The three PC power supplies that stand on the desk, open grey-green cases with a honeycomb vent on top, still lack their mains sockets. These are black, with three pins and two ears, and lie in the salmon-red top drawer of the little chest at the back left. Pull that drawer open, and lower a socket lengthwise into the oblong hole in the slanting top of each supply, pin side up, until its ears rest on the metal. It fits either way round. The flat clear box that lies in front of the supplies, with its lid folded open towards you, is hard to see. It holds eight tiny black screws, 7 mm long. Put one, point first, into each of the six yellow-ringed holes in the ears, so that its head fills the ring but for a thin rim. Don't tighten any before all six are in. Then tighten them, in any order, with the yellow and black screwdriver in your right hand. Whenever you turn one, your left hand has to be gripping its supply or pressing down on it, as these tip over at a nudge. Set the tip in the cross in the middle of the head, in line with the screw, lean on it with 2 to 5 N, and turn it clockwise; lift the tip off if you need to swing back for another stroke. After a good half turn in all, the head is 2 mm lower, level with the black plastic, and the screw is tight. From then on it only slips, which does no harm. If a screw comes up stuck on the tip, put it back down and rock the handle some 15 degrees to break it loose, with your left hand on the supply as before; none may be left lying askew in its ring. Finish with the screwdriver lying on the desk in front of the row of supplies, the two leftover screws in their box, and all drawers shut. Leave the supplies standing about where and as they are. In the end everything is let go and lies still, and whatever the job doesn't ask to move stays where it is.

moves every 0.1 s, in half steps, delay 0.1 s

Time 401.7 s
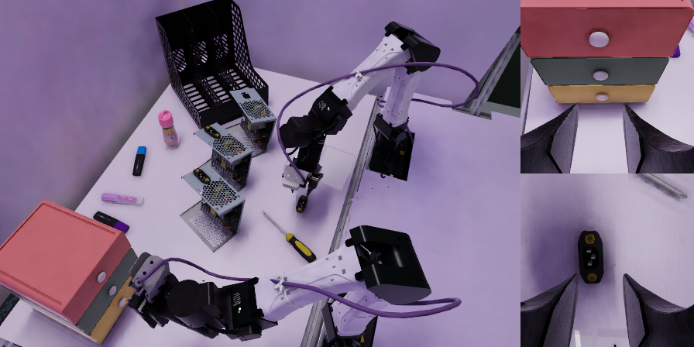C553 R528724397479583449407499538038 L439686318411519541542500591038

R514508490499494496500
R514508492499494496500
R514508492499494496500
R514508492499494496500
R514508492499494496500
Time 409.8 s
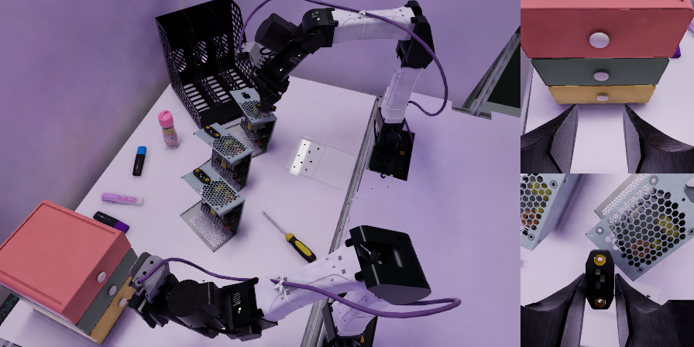C553 R501685449442581508535517592024 L439686318411518541542500591038

R439458614487590528500
R435456613488588534500
R439462603492578533500
R444468594494568531500
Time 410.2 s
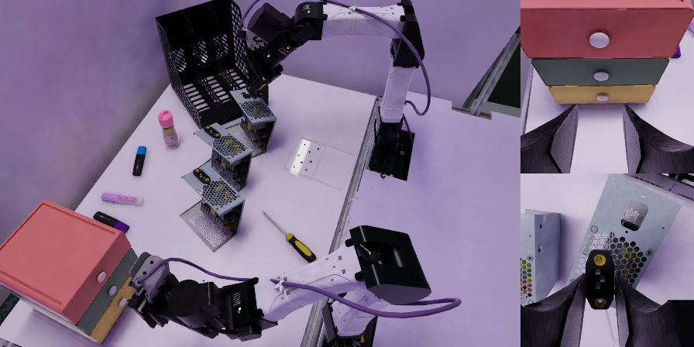C553 R495685463442578524564524573024 L439686318411518541542500591038

R454474575497556526500
R463480564498546523500
R479490553500538515500
R490498546502530508500
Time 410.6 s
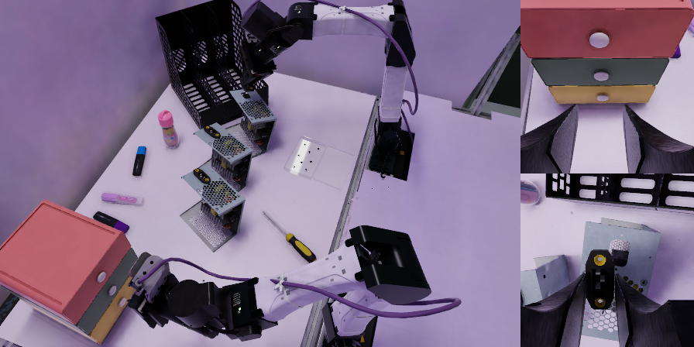C553 R490686472445575536579532553024 L439686318411518541542500591038

R503512534501522498500
R511522526503514489500
R511522518503510489500
R512518515503508489500
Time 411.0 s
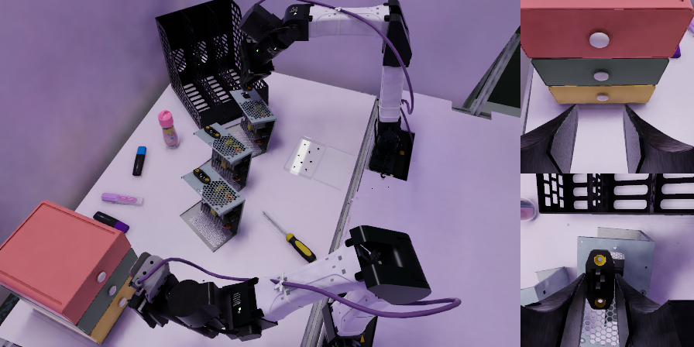C553 R489689474449577539582531548024 L439686318411518541542500591038

R510508516504506493500
R510502516505506495500
R510498516505506497500
R510498516505506497500
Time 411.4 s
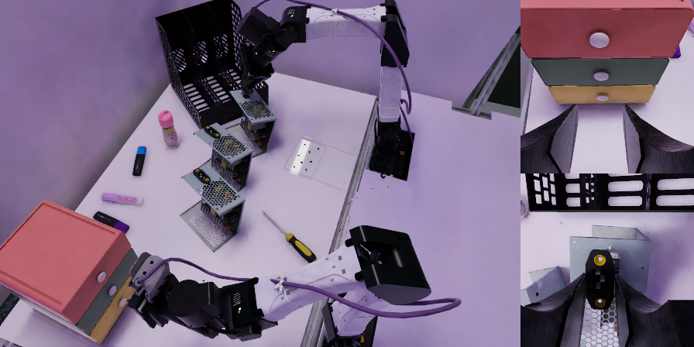C553 R490691474451578538583529548024 L439686318411518541542500591038

R510498516505506497500
R509496516505506497500
R508496514503506497500
R507496511
R502494506
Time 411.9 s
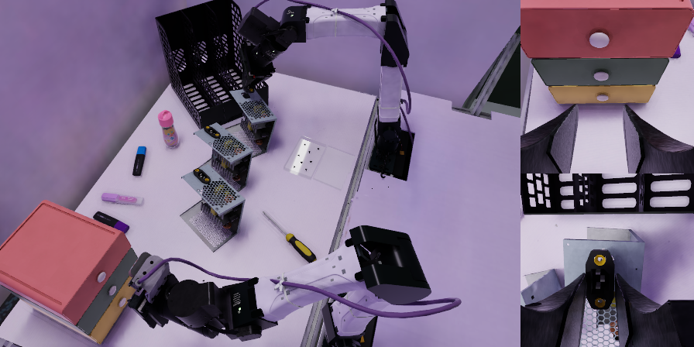C553 R491692476453578541585526546024 L439686318411518541542500591038

R499494502
R496492499
R494492500
R494492500
R494494500
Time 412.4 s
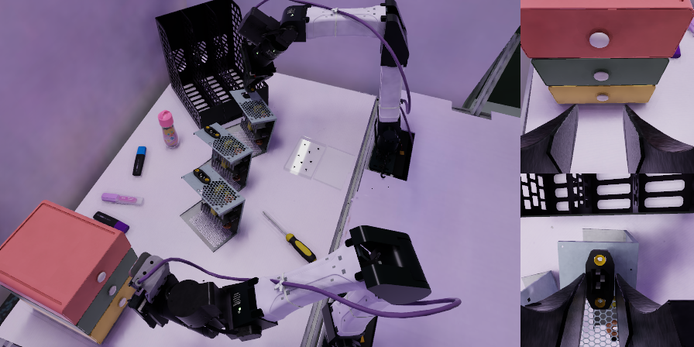C553 R491692476454578541585526546024 L439686318411518541542500591038

R498498499
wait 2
R497504495
R494510493499498498500
R493514489
R491516490499496496500
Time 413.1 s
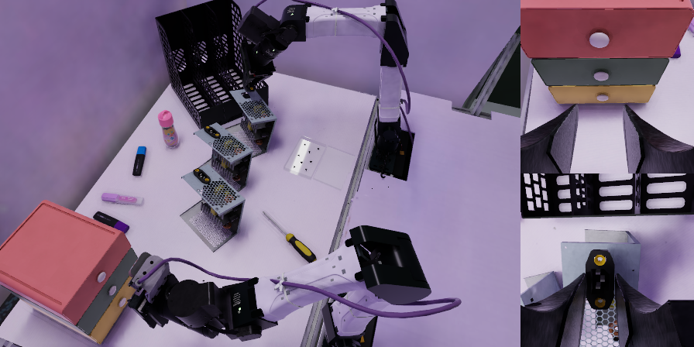C553 R491691476454578541585526546024 L439686318411518541542500591038

R494510491
R494504491
R495498491
R495496491
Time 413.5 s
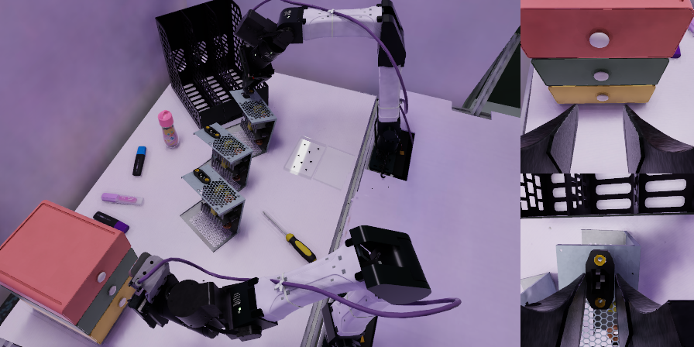C553 R491694477455579541586525545024 L439686318411518541542500591038

R495496491
R495498491
R495498491
R495498491
R496498493
R497498497
hold
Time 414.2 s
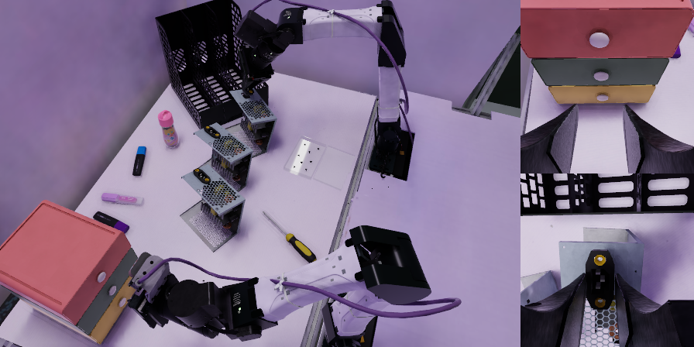C553 R490693475455579541585525546024 L439686318411518541542500591038

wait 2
R496508499499500498500
R496514499
R496520499500500494500
R498520499
R498520501
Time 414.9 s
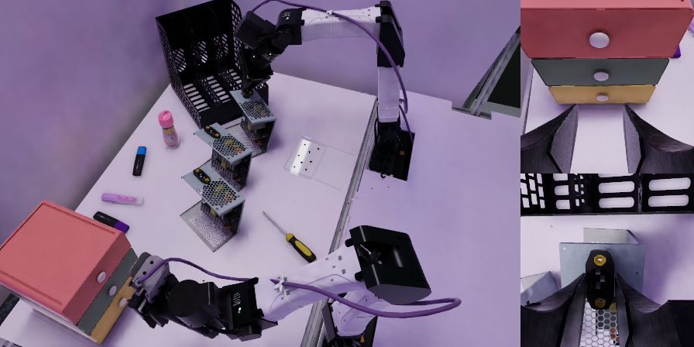C553 R490695476455580541585524546024 L439686318411518541542500591038

R500518500
R500514500
R498516499499502498500
R499522498
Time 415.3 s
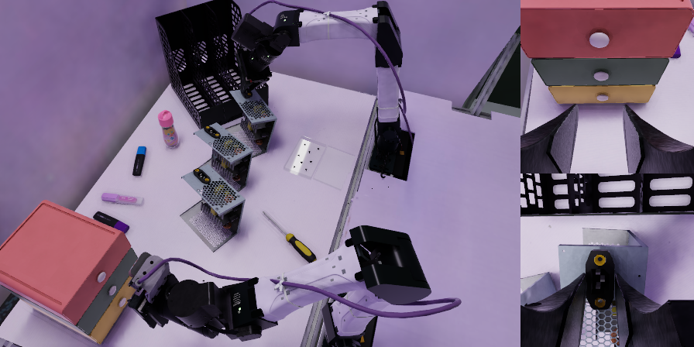C553 R489696475455580541585524546024 L439686318411518541542500591038

R499526498
R502524499
R501522498
R502522499
R502522499
R501522498
R502522499
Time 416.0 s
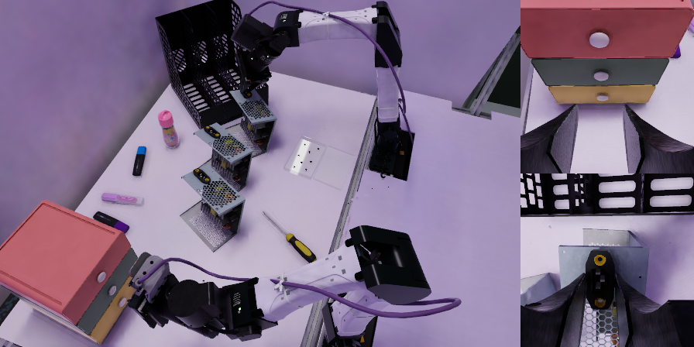C553 R489696475456580541585524546024 L439686318411518541542500591038

R502518499
R500512500
R499506502
R501502502
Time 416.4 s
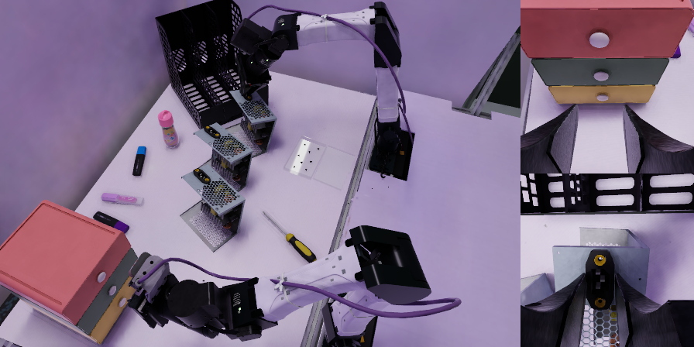C553 R489699475457581540586523546024 L439686318411518541542500591038

hold
R501502502500502500514
R501500502500502500514
R501502502499500498512
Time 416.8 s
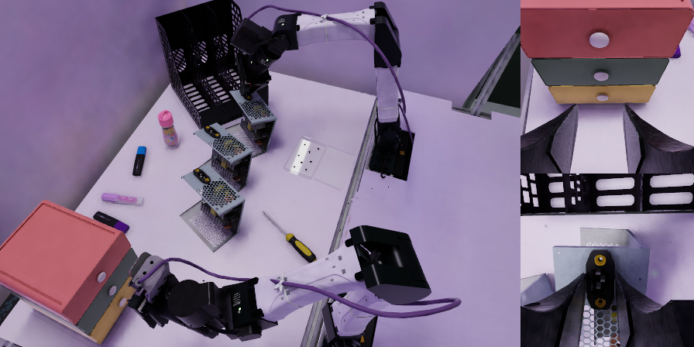C553 R488698475456580541586524546036 L439686318411518541542500591038

R507504502
R509504502
R508504500
R508504500
R508504500
R508504500
R547472473503484487500
R584442444506470478500
R608436407512448482500
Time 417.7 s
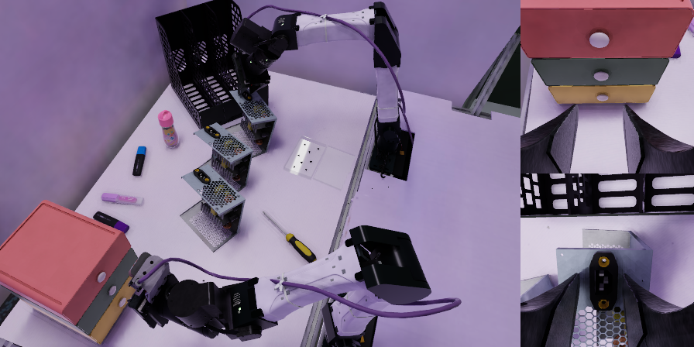C553 R489699474457581540586522547037 L439686318411518541542500591038

R618430377514430492500
R628452376515420502500
R631480388514420505500
R628522407514424505500
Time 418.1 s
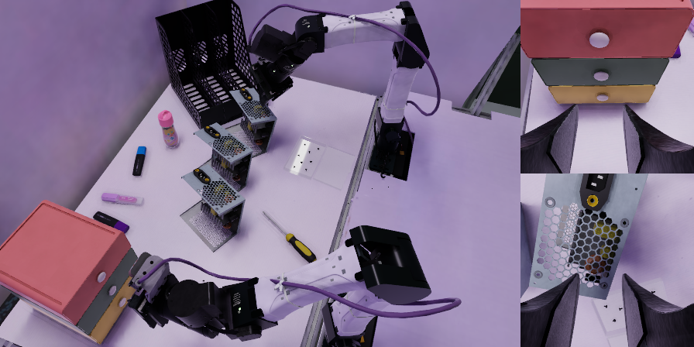C553 R511694455453583530565509575037 L439686318411518541542500591038

R617548419512426507500
R599560436508434508500
R580556450507444511500
R552544463504456514500
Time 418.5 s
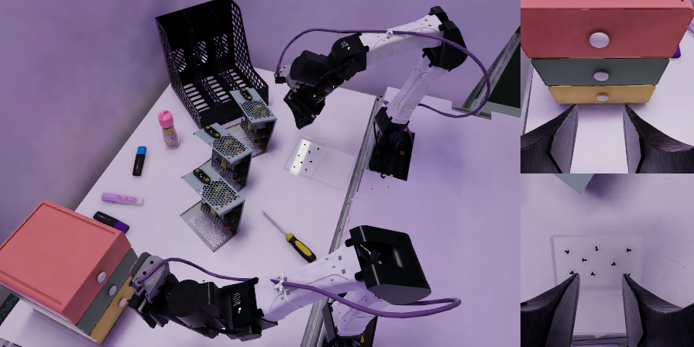C553 R532706446451585519538501593037 L439686318411518541542500591038

R537540467502464514500
R524530475499472513500
R517524477497476513500
R509518479496480516500
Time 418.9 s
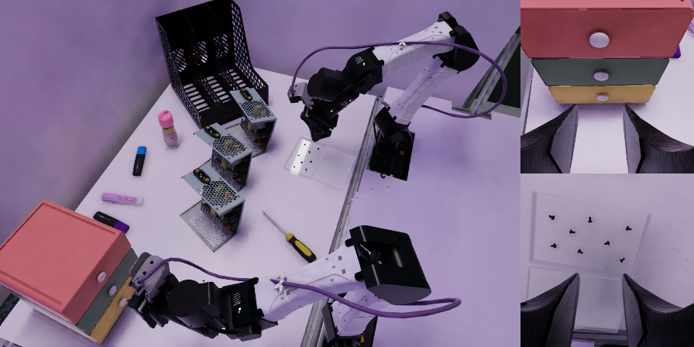C553 R541714443450585514524498597037 L439686318411518541542500591038

R507518480496480516500
R507518481495482514500
R506520482495482514500
R508518483497484511500
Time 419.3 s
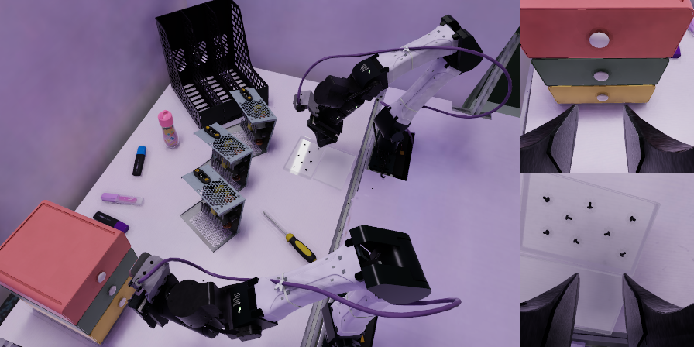C553 R544719442449585512518497598037 L439686318411518541542500591038

R508518483496486509500
R500506485495490512500
R492498486495492512500
R488492487493494512500
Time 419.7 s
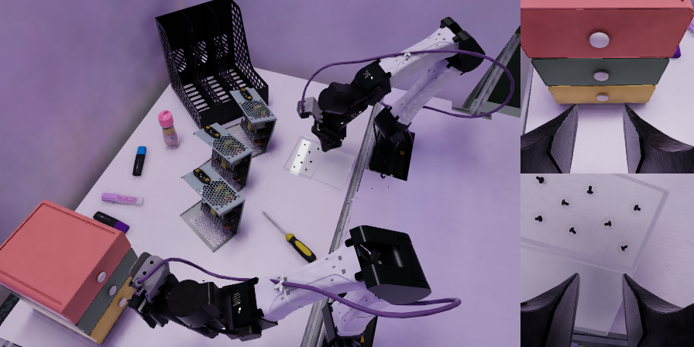C553 R547723442450586511514496599037 L439686318411518541542500591038

R486490487493494514500
R486490487493494512500
R486490487493494512500
R489490489494496510500
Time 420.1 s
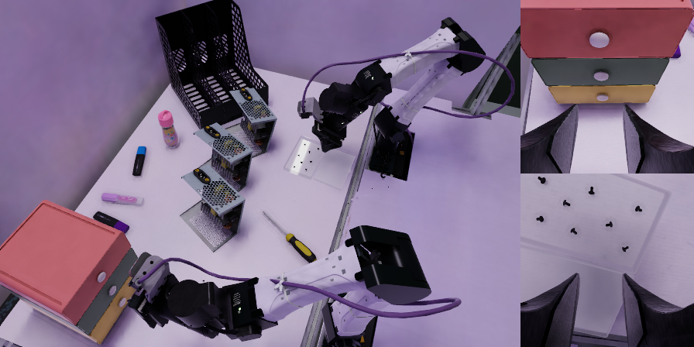C553 R547723442448585510513497599037 L439686318411518541542500591038

R492494492496496507500
R497498495
hold
hold
